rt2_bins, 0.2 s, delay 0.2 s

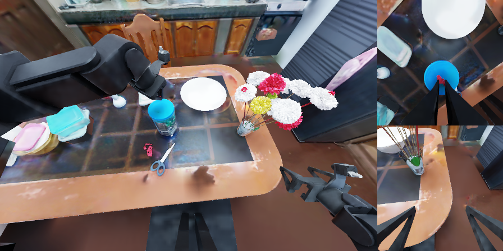R 271 -363 102, 79 0 -62, 0 -100 1, 99. L 498 136 230, 26 -17 -95, -57 -82 -1, 11. Base. Camera 216 27 509, 50 0 -87, 1 -100 0

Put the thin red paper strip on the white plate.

0 128 128 128 128 128 128 2 139 118 124 127 126 121 255 128 128 128
